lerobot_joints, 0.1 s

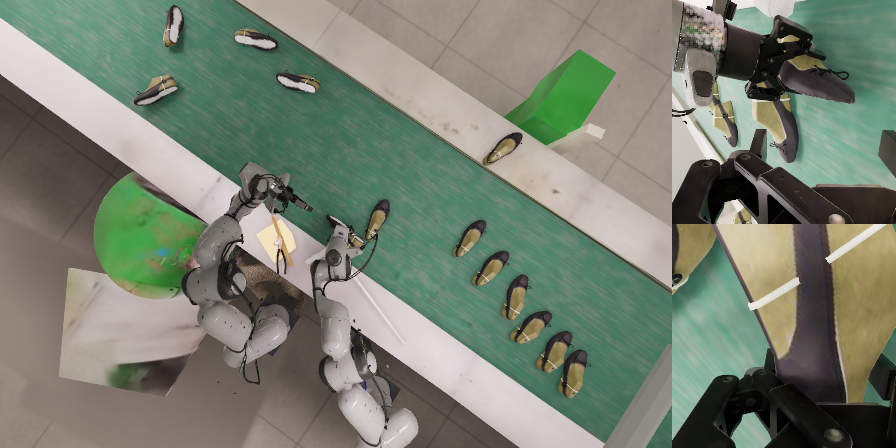R joints 70 65 -28 -76 23 155 -22, 559 281 28, 37 12 -92, -84 47 -28, 73. L joints 64 42 -33 -99 -28 105 48, 550 470 178, 8 -82 -56, 8 57 -82, 89. Camera 496 260 1511, 5 4 -100, 57 -82 -1
{"right_j1.pos": 69.6, "right_j2.pos": 65.1, "right_j3.pos": -27.7, "right_j4.pos": -76.5, "right_j5.pos": 22.6, "right_j6.pos": 155.0, "right_j7.pos": -22.2, "right_grip.pos": 82, "left_j1.pos": 63.6, "left_j2.pos": 41.7, "left_j3.pos": -33.3, "left_j4.pos": -99.4, "left_j5.pos": -28.0, "left_j6.pos": 104.9, "left_j7.pos": 47.6, "left_grip.pos": 100}

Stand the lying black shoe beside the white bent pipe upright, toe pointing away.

{"right_j1.pos": 69.1, "right_j2.pos": 63.6, "right_j3.pos": -27.0, "right_j4.pos": -77.3, "right_j5.pos": 22.8, "right_j6.pos": 154.4, "right_j7.pos": -23.5, "right_grip.pos": 37, "left_j1.pos": 63.6, "left_j2.pos": 41.7, "left_j3.pos": -33.3, "left_j4.pos": -99.4, "left_j5.pos": -28.0, "left_j6.pos": 104.9, "left_j7.pos": 47.6, "left_grip.pos": 100}
